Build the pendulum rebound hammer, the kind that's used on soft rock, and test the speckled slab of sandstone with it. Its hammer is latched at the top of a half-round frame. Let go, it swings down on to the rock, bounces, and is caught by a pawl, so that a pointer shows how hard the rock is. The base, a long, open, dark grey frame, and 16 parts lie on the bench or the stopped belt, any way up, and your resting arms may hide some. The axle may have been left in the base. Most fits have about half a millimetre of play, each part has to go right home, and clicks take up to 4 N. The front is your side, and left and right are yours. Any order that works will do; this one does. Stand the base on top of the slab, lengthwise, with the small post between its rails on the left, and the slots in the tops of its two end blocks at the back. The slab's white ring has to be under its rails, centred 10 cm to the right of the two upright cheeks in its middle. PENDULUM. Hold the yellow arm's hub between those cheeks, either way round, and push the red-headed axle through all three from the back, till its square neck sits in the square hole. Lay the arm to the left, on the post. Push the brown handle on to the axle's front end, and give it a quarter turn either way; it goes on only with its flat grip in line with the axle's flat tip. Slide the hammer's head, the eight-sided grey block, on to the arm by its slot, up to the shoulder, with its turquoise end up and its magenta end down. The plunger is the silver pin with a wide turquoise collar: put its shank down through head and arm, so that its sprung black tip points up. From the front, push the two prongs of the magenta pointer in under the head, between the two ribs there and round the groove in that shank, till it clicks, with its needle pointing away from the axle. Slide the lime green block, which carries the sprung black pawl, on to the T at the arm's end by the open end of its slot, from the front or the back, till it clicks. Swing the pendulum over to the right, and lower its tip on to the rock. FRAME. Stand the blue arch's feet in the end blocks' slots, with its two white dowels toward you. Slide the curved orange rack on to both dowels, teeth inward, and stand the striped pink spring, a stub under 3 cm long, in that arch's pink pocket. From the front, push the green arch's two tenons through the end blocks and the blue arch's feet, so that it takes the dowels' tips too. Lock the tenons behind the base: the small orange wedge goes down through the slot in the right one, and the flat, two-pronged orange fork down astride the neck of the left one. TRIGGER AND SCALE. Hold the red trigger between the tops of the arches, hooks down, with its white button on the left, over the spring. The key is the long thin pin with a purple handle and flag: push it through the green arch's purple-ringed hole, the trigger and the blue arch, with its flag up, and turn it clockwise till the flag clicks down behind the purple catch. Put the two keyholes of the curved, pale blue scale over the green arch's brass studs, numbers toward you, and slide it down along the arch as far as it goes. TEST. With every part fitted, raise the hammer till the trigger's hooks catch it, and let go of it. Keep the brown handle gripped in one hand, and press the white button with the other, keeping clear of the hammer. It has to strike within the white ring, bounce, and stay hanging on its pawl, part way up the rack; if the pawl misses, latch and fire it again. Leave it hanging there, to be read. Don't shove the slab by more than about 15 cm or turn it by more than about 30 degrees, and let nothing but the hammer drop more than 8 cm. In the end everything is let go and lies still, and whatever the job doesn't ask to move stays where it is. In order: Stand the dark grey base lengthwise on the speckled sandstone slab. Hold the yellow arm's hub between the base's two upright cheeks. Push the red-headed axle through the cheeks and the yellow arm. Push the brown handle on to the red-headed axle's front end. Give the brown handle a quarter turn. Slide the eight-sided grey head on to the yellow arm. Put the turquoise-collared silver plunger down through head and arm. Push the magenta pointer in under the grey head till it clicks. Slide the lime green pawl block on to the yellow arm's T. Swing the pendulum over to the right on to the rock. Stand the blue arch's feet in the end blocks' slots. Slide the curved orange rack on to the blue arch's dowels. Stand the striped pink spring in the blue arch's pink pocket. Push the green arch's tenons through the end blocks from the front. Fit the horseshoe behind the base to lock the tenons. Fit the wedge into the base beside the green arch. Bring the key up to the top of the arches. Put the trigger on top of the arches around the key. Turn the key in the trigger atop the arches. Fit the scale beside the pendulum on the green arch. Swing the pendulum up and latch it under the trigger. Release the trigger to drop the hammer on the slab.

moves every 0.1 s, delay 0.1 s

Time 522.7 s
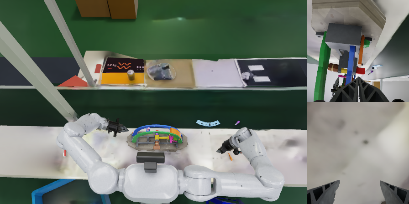C557 R605804349466594502425474438046e613701283 L451796384587548492502513599000e393705338

R514501492497505495500
R513502492497505495500
R513502492498506495500
R513502492498506496500
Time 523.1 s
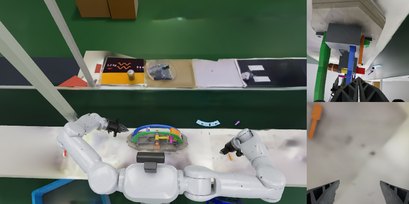C557 R610804347473596502419478445046e613699282 L451796384587548492502513599000e393705338

R514501492498506496500
R514502492498506495500
R514502492498506495500
R513502492498506495500
